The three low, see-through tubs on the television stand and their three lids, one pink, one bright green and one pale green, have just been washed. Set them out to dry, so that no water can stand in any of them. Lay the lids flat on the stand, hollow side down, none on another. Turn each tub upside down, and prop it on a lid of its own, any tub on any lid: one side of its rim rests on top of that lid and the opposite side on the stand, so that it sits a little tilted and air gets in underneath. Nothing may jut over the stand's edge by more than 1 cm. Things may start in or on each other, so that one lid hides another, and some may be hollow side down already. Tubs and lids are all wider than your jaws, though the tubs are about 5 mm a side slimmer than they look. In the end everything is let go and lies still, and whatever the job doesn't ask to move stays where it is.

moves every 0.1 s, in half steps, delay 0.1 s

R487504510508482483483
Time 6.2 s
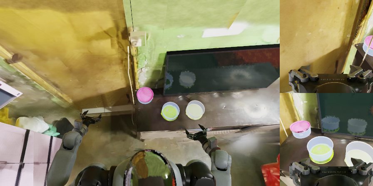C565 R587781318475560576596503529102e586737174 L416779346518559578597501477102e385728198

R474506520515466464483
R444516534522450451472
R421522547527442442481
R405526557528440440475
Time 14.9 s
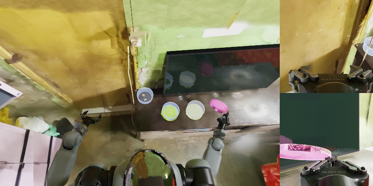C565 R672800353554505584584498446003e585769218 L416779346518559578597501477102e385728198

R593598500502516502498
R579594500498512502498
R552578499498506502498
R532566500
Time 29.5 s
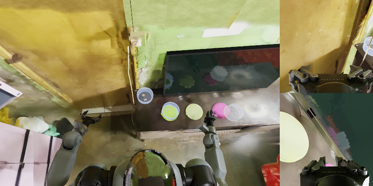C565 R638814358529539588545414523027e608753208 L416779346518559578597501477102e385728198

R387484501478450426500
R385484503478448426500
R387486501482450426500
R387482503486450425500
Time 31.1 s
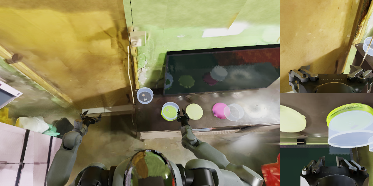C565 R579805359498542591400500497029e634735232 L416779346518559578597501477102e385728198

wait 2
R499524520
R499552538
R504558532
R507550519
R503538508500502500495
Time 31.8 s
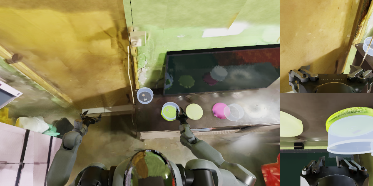C565 R578814364497542591400500497029e630741233 L416779346518559578597501477102e385728198

R502532502500502500495
R500518500500500500482
R502506500500500500485
R502500502500500500480
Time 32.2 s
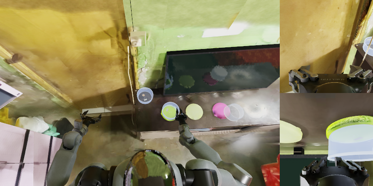C565 R578819365498542591400499498017e628744234 L416779346518559578597501477102e385728198

R502500500500500500487
R502500500500500498493
R502500500500500498493
R502484500500500500493
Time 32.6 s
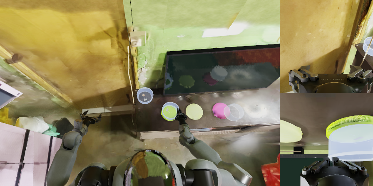C565 R578818365498541591400500497008e628744234 L416779346518559578597501477102e385728198

R500466500
R500454502
R498452502
R500470500
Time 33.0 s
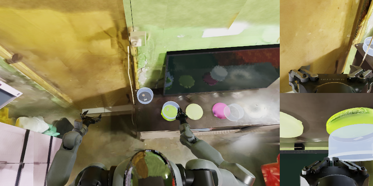C565 R578813365498542591400500497008e630741234 L416779346518559578597501477102e385728198

R498486500
R500498500
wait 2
R506492499503512522493
R512486498506524546493
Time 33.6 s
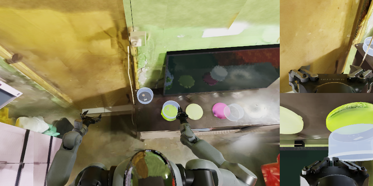C565 R579810365498541591400496499008e631740233 L416779346518559578597501477102e385728198

R520490495508530563493
R528494494512534573493
R539502491512536577493
R541508491512536579493
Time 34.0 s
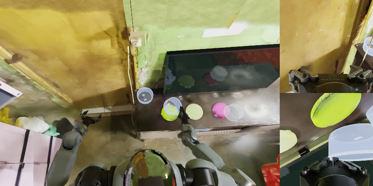C565 R582808364500534594416449518008e627743226 L416779346518559578597501477102e385728198

R545510490512534579493e434544426
R545512490513532581493e419550422
R553516487515532581494
R553514489517530581494
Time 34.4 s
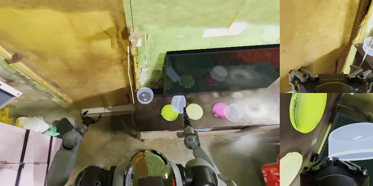C565 R589809363503526597468409525007e615751213 L416779346518559578597501477102e385728198

R551520487515526581494
R551520489517524583494
R551520489517524583494
R549524488517522583494
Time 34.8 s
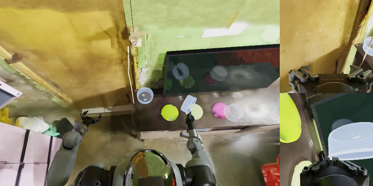C565 R598812361507517598532406514007e602757207 L416779346518559578597501477102e385728198

R547524490519518582494
R547526492521518582494
R543530492521516580494
R537536491521512580494
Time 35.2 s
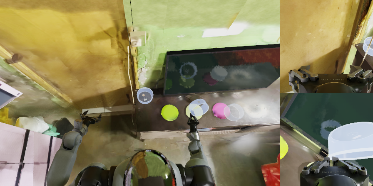C565 R606816359511508599583444495007e592763207 L416779346518559578597501477102e385728198

R533536494517508568494
R526536495513506555494
R516532498511504541494
R508530499508502529494
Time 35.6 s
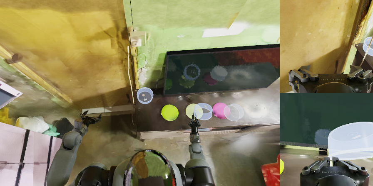C565 R612822358514501599599490486007e588766212 L416779346518559578597501477102e385728198

R502520500504502514494
R498510500
R496502501
hold
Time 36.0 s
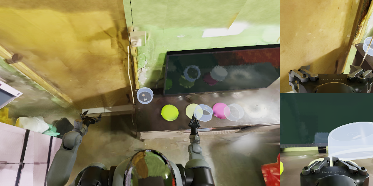C565 R613825357516500599599500484007e587768215 L416779346518559578597501477102e385728198

hold
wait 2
R498500500500500500514
R498500500500500500509
R498500500500500500506
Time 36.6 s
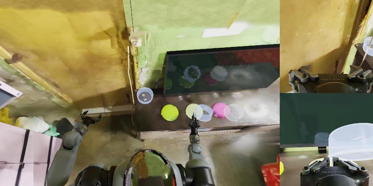C565 R613825357516500599599500484012e587768215 L416779346518559578597501477102e385728198

hold
hold
hold
R499508492482500504500
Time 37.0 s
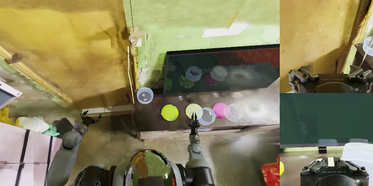C565 R612825357516500599599500484015e587767214 L416779346518559578597501477102e385728198

R498516486467500506500
R498504482464498505500
R498502482464498505500
R495500474470500504500
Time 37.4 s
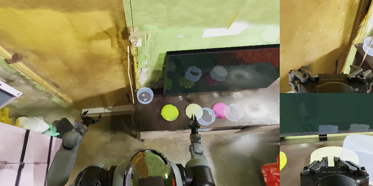C565 R611830354515525596599500485015e590763207 L416779346518559578597501477102e385728198

R490496467476500503500
R484492456488500502500
R484484452
R482468458
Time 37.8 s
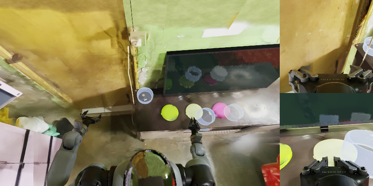C565 R609829347514538592599500485015e593758199 L416779346518559578597501477102e385728198

R484444470
R492454489
R499482496
R504498497
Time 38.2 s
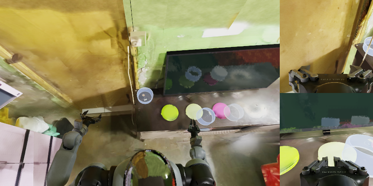C565 R605822342514538592599500485015e592754192 L416779346518559578597501477102e385728198

R506500497
R504500497
R504500499
R504500499
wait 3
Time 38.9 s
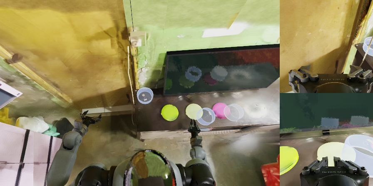C565 R606822342514538591599500484015e593753192 L416779346518559578597501477102e385728198

hold
R483492506497484478500
R467482512494468454500
R433478527494456438507
R404478537492448426507
R383478548496444424508
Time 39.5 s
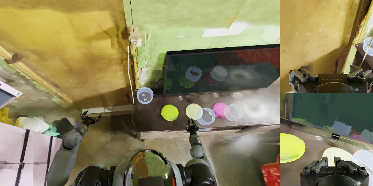C565 R598819345506539592592463509018e601751195 L416779346518559578597501477102e385728198

R380474552502444425500
R374480551504444425505
R372482551506444425500
R370482551510442424505
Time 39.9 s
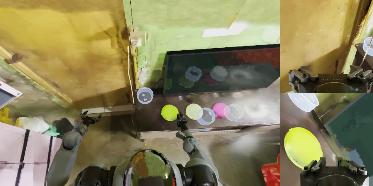C565 R574816355492539592546420539025e613750210 L416779346518559578597501477102e385728198

R370482553512442426500
R370484553514444425500
R372484553518444425500
R372486551523442426500
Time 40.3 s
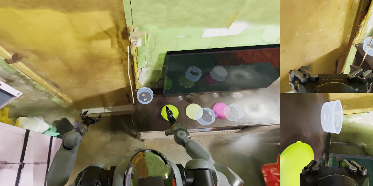C565 R548813366477540589478409535029e619753232 L416779346518559578597501477102e385728198

R376486551525442428500e480516608
R378490550527444428500e469516603
R380488550529444430500
R385490547533444431500
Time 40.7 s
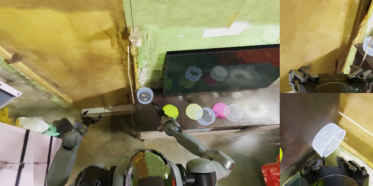C565 R523810376462541583425434498029e616755254 L416779346518559578597501477102e385728198

R391488549536444433500
R410496538533452441500
R430492533530458452500
R456502518523466461500
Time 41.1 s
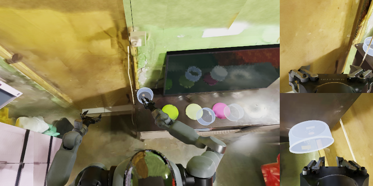C565 R503808384450541577413479455029e610754274 L416779346518559578597501477102e385728198

R474498514520472469500
R488504504510486483500
hold
hold
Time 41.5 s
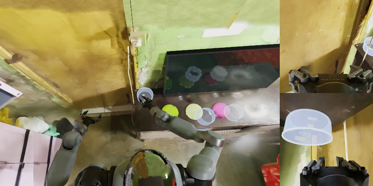C565 R498808386446542573419500441029e609750282 L416779346518559578597501477102e385728198

hold
hold
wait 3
R490528515
R478558529
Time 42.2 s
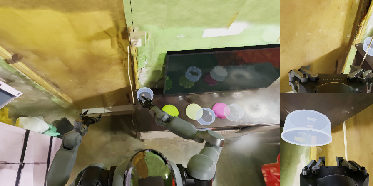C565 R497809387446542573419500441029e607751282 L416779346518559578597501477102e385728198

R481564525
R490554517
R499542510500500500495
R500534502500498500495
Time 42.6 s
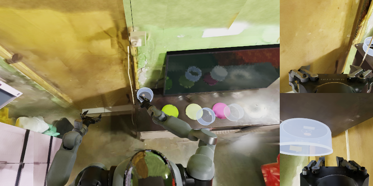C565 R494819391446542573420500441029e600754285 L416779346518559578597501477102e385728198

R504522497500500500482
R502510498500500500484
R497502496498500500480
R500500498498500500487
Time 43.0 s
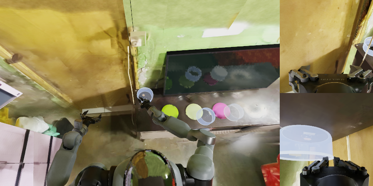C565 R494823391446542573420500440010e599755285 L416779346518559578597501477102e385728198

R500498498500500500494
R500500500500500500494
R500482500500500500494
R500466500
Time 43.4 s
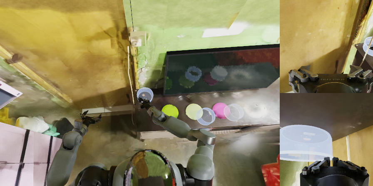C565 R494822391446542573420500440007e599755285 L416779346518559578597501477102e385728198

R501452504
R501448504
R501466504
R499484504
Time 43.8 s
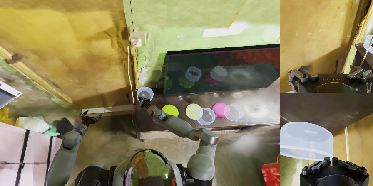C565 R494815391446542573420500440006e602753285 L416779346518559578597501477102e385728198

R500496502
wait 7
R510466497490512519495
R517434494483524537495
R532420484477534553495
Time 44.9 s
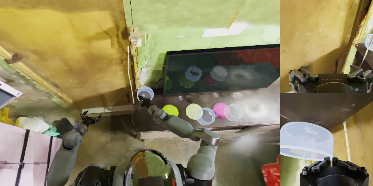C565 R495810391447541574416490446006e604753282 L416779346518559578597501477102e385728198

R545424472470538566495
R560444466469540571495
R566454467469540573495
R568472463469538575495
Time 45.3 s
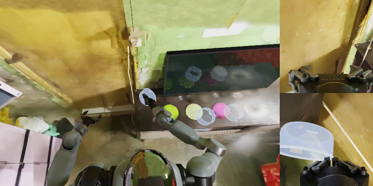C565 R506796386451533581423440478006e609756267 L416779346518559578597501477102e385728198

R572480464471536574495
R574498462472536576495
R578504464474536576495e489518388
R578520462474532578495e479516388
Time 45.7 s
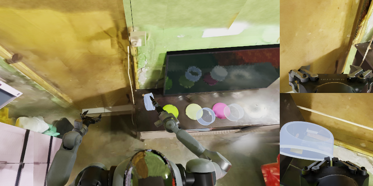C565 R520792380457524587467406510006e612759248 L416779346518559578597501477102e385728198

R578524464476532582495
R584540463478530580495
R582550461478528580495
R584564463478526582495
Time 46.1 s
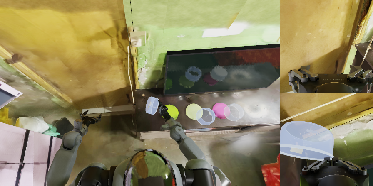C565 R535796372464515592531409527006e606762228 L416779346518559578597501477102e385728198

R580568465481524583495
R580582465482524581495
R574588466484522581495
R561588470487516568495
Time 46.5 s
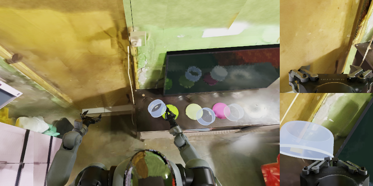C565 R550807366472506596583450527006e599764217 L416779346518559578597501477102e385728198

R547580476491512556495
R532562484494510543495e464518505
R521552489494506533495e467516508
R513538494497504527495
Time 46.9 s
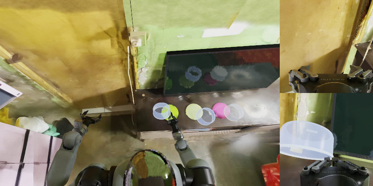C565 R558820362478501598597488522006e592767217 L416779346518559578597501477102e385728198

R510534499497504521495
R504522497497502510495
R497510496
R496504499
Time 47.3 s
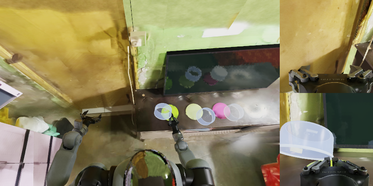C565 R561825361480500598598500520006e589768219 L416779346518559578597501477102e385728198

R494502499
R494504499
R496504499
hold
hold
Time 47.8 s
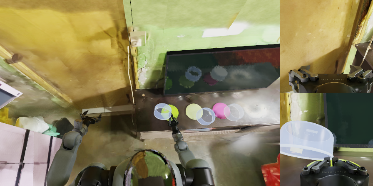C565 R560825361480500598598500520006e589768219 L416779346518559578597501477102e385728198

hold
R500500500500500500514
R500500500500500500510
R500500500500500500507
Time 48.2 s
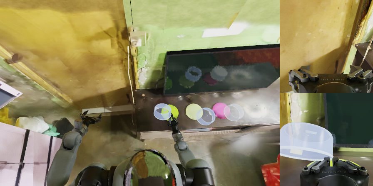C565 R560825361480500598598500520011e589768219 L416779346518559578597501477102e385728198

hold
hold
hold
R503508492481500496500
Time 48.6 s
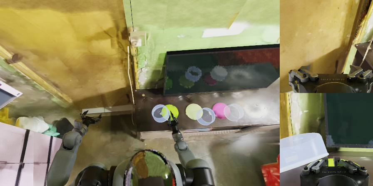C565 R560825361480500598598500520014e590768218 L416779346518559578597501477102e385728198

R504516483463500493500
R505504477460500491500
R505500479462500491500
R512496468473500493500
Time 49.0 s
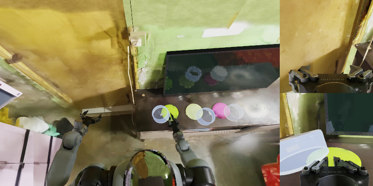C565 R561831358481527594598500520014e595763212 L416779346518559578597501477102e385728198

R521490459483500496500
R528484450492500499500
R530466454e516464450
R524442452e517456443
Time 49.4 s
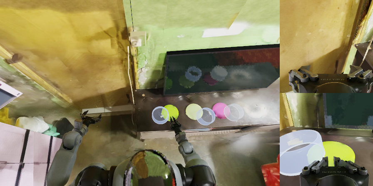C565 R565828349482538591598501520014e601756204 L416779346518559578597501477102e385728198

R518422451498500498500
R510422422498500498506
R504430391498500498506
R498450379494498499521
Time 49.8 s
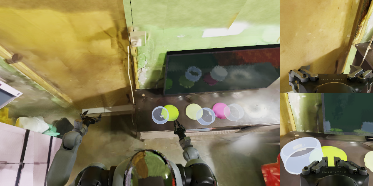C565 R568815336482539590598500519017e605744192 L416779346518559578597501477102e385728198

R500452391494498499518e499400419
R499458430494500499529e493428444
R497464462494502499520
R496466515496500499529
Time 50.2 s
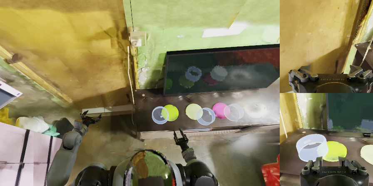C565 R567807317482543588598500520046e606728179 L416779346518559578597501477102e385728198

R492470549496500499520
R493468586500500498528
R491472598500500500520
R491478586500498500527
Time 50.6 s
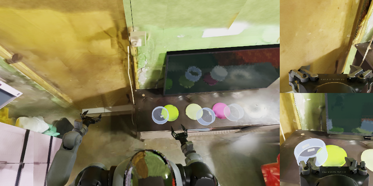C565 R566802328483547587598500519079e607733183 L416779346518559578597501477102e385728198

R493484568500498500519
R497494535500500500511e493530523
R500498512e491512505
hold
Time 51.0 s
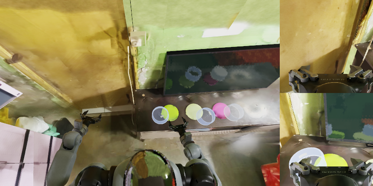C565 R565800339483547587598500520101e608742191 L416779346518559578597501477102e385728198

hold
hold
hold
hold
